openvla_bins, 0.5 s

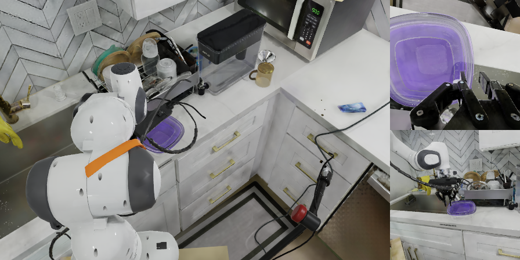R -201 37 1189, 0 61 79, -66 60 -46, 31. Camera 1026, 0 -62 -78

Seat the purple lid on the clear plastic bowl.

128 119 117 128 128 128 86
